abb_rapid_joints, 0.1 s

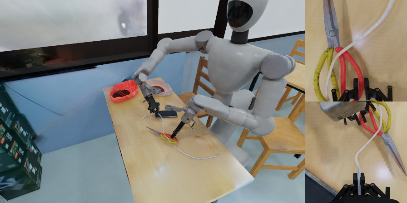R joints 60 59 -89 -76 36 -10 62, 390 -191 91, -9 70 -71, 99 13 0, 4. L joints -17 10 53 -98 46 68 -52, 384 -18 26, 39 -18 -90, -88 -37 -30, 10. Camera 872 494 799, -44 -68 -59, -84 54 0
T_ROB_R: MoveAbsJ [60.5,58.8,-88.7,-76.3,36.5,-9.9,62.2], vmax, fine, tool0;
T_ROB_R: g_MoveTo 3.7;
T_ROB_L: MoveAbsJ [-17.2,9.7,52.6,-97.6,46.0,68.0,-52.3], vmax, fine, tool0;
T_ROB_L: g_MoveTo 10.2;

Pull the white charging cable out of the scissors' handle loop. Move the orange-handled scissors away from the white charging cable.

T_ROB_R: MoveAbsJ [61.5,60.0,-90.3,-76.8,37.8,-10.5,61.2], vmax, fine, tool0;
T_ROB_R: g_MoveTo 0.0;
T_ROB_L: MoveAbsJ [-14.7,7.6,50.2,-97.5,51.0,67.1,-53.3], vmax, fine, tool0;
T_ROB_L: g_MoveTo 0.0;
